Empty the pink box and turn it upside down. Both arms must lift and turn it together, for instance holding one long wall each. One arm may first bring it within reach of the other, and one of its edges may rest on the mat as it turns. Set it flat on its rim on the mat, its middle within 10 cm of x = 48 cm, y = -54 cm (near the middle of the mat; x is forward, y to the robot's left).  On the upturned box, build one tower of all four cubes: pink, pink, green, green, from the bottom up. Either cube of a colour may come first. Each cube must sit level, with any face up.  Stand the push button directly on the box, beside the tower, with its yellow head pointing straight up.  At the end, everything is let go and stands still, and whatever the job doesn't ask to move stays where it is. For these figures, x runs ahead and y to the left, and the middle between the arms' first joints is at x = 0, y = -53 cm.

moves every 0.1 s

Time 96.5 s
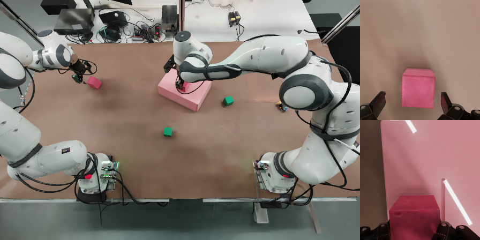C569 R501699379501600500547500588054e594596314 L334715403500600500530500595084e356580308

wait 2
R500503499 L502503501500501500500
R500506499 L504506502500503500500
R500509499 L506515503500504500500
R499512499 L507523505500505500500
R498513500 L505533506500504499500
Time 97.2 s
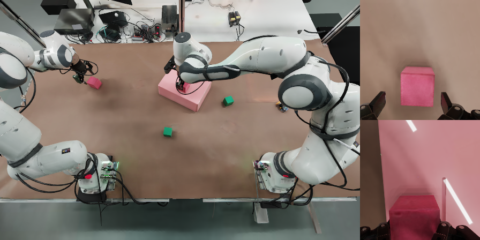C569 R502702379502600499547500588054e593597314 L336716403499600499532501595084e356580309

R497513501 L502540508501504499500
R496509502 L499541509501503499500
R495505502 L498538510501503500500
R495503502501500502531 L497531510502503500500
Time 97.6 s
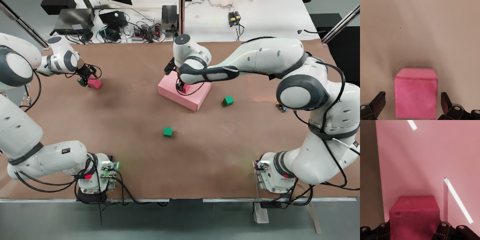C569 R502704379502600499547500588054e593598315 L337726402500600498533502594084e355584313

R496503502501500502531 L497524511502502500500
R497503502501500502531 L497516509
R497503501501500502523 L497511508
R498497501500500502510 L497508508502502500460
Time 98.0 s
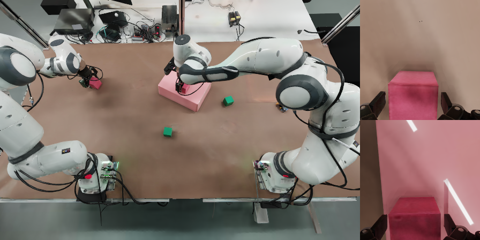C569 R501704379501600499547500588085e593598315 L336729403500600498533502594084e355587315

R499492501 L498507508502502500460
R499479501 L498507507502502500460
R500468500 L498508507501502500460
R508460496500502500500 L498508506501502500460
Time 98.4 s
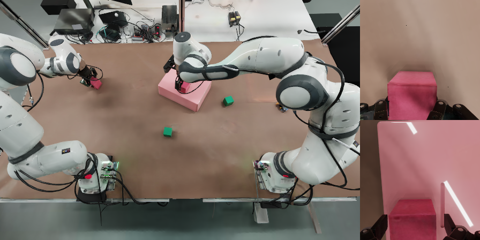C569 R500700381500600500547500588084e593597314 L336729403500600498533502594053e355587315

R518456492 L498509506501502500460
R539464487499505499500 L498503506501502500460
R558475484499507499500 L498498505
R583491480499510499500 L505486502501504500490
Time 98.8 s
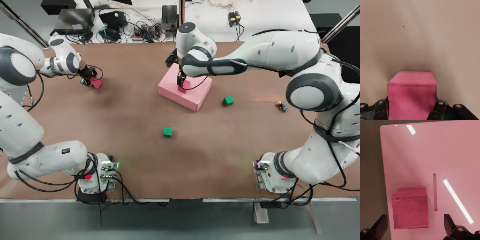C569 R506691381500600500550501586084e598590311 L336728404499600499533501594053e355586315

R598501478499512499500 L511475499501506500490
R607508474500513499500 L530463494501511499490
R610509472500513499500 L546455489500516499490
R610509470500513498500 L565453483500522499490
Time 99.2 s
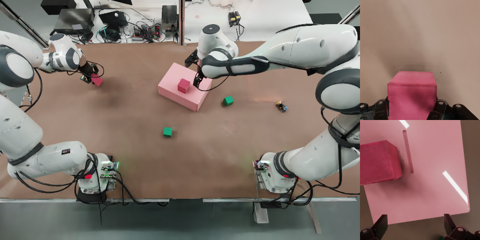C569 R532694379500600497561502580084e610578304 L344720405499600499541501591053e358582311

R608508469499512497500 L576455479500526499490
R606507469498511496500 L582457477500528499490
R604507469497510495500 L582460477500529499490
R602508470497510495500 L580462478500529500490
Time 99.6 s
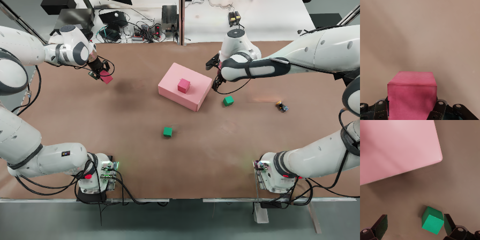C569 R562697374505600493569502573084e618570295 L370707401500600499563501578053e366574303

R600508471497510495500 L578464479501529500490
R599509472495509494500 L579469480501529500490
R598509472494508493500 L579472481501529500490
R597508471491507491493 L580476482500529500490
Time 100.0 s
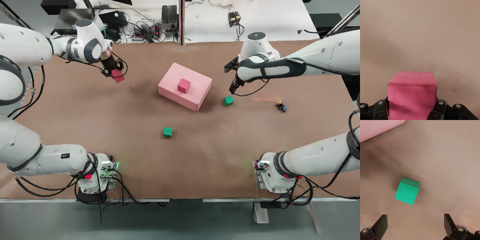C569 R590701370510598486575502566084e624567290 L396697396500600499581501558053e372570296

R597508470488506489493 L581478483500529499490
R598507471487504487489 L582479485500529499490
R599507473487503486500 L583478488500529499490
R598509473486502486495 L584478490500529499490
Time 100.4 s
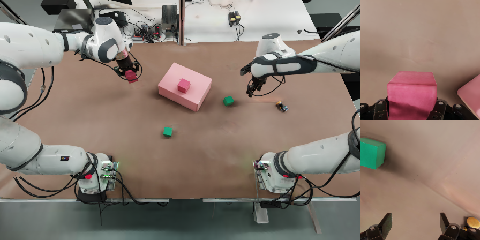C569 R618703364520594472578502562073e628567291 L421691390499600499594501534053e378569294

R596512474484502485500 L585478492500529499490
R595515475482501485500 L587480494500529499490
R594516478480501484500 L589483496499529498490
R593516481478500484500 L591486497498529498490
